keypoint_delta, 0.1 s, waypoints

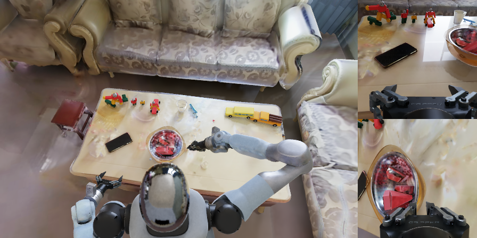R 75 1207 532, -56 81 19, 80 58 -14, 19. L -363 1211 376, 21 60 77, 97 -4 -23, 103. Camera 1331, 1 85 53, 100 -1 0

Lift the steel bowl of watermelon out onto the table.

R487506511503504496495498496
